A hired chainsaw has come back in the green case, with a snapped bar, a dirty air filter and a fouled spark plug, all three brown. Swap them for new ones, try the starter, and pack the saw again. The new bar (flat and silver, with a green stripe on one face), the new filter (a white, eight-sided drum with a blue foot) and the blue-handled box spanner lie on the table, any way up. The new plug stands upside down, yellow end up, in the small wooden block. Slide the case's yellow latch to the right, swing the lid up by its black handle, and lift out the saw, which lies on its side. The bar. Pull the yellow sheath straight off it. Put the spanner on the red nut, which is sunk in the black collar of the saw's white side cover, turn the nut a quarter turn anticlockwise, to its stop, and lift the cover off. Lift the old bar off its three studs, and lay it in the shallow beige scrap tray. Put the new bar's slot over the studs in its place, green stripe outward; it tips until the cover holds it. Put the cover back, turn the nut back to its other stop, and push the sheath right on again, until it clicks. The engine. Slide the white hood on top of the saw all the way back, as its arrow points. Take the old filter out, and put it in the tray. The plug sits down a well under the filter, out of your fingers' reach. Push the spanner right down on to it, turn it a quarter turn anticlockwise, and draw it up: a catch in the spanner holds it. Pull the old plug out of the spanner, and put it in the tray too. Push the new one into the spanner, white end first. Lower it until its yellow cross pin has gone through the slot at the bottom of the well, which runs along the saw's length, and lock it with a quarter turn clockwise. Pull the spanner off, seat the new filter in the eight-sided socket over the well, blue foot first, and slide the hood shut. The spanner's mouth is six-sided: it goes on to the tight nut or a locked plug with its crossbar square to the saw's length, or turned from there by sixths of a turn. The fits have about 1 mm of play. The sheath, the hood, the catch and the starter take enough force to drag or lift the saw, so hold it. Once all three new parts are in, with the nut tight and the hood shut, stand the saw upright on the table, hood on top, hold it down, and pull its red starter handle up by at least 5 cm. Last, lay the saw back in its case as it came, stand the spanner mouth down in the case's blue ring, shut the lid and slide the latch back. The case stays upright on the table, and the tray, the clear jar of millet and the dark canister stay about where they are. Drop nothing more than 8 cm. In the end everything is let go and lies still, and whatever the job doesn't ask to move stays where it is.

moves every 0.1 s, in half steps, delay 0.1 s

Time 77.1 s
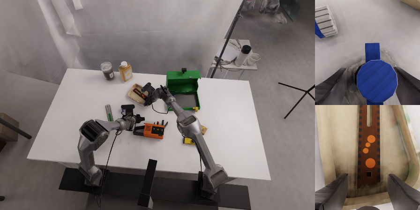C559 R483756420463587533567501574050 L458759385495582557600501507054

hold
hold
hold
L501476484
L502450468
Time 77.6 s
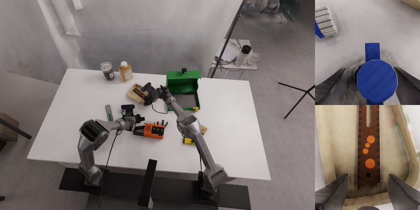C559 R483756420463587533568501574050 L458759385496582556600501506054

L502430458
R508470496 L495416476
R516438491 L488412493502492502500
R529402478 L459406526502480506500
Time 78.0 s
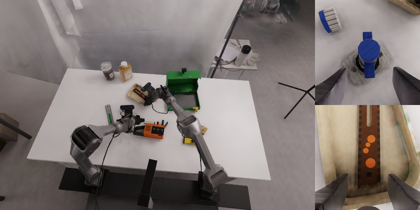C559 R483755419463587532567501574050 L458749379496583556600501505054

R540376466 L437398554502470508500
R541400472 L423412560498468508500
R535432480 L419432553492468508500
R527460484 L422446544490472507500
